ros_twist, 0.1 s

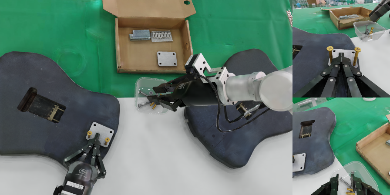R 447 4 95, 26 54 -80, 83 -55 -11, 29. L 331 171 62, 88 -33 -34, -35 -94 0, 0. Camera 136 198 885, 35 -19 -92, -8 -98 18

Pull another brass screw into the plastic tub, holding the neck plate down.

right_twist: {linear: {x: -0.202, y: 0.208, z: 0.109}, angular: {x: -0.13, y: -0.25, z: 0.46}}
right_gripper: {position: 0.030}
left_twist: {linear: {x: 0.000, y: 0.000, z: 0.000}, angular: {x: 0.00, y: 0.00, z: 0.00}}
left_gripper: {position: 0.000}
